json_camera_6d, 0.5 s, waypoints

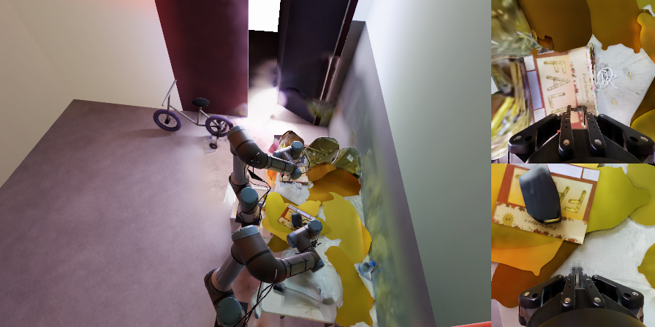R 350 513 1618, -5 60 80, 95 28 -15, 8. L 311 68 1901, -5 58 82, -18 80 -58, 26. Camera 1626, 0 -59 -81
{"right": {"position": [0.350, 0.513, 1.618], "rotation": [0.316, -0.747, 0.584, 0.947, 0.281, -0.154], "gripper": 0.008}, "left": {"position": [0.311, 0.068, 1.901], "rotation": [0.982, 0.178, -0.069, -0.185, 0.797, -0.575], "gripper": 0.026}}

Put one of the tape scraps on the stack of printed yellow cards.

{"right": {"position": [0.350, 0.513, 1.618], "rotation": [0.318, -0.747, 0.584, 0.947, 0.284, -0.153], "gripper": 0.000}, "left": {"position": [0.310, 0.071, 1.910], "rotation": [0.984, 0.169, -0.060, -0.172, 0.797, -0.578], "gripper": 0.000}}
